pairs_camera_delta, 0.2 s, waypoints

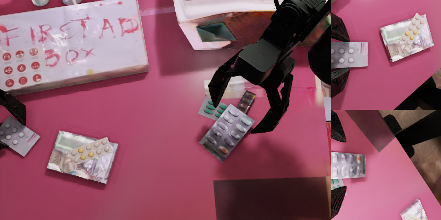R 127 22 829, -31 70 65, -77 -58 26, 80. L -301 48 873, 34 51 79, -56 79 -27, 50. Camera 856, 0 -32 -95

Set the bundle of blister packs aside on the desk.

R: rotation rx=+0.0 ry=+0.0 rz=-0.1 grip=-1 | L: position x=+0 y=+0 z=+2 grip=+14
